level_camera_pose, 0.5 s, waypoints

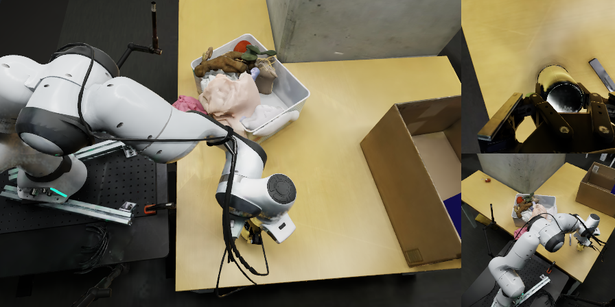R 76 945 208, -12 99 -3, 8 4 100, 56. Camera 1017, 1 89 45, 100 -1 0
R519736302488599497508504600056

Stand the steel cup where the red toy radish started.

R522740303489599501509500600016
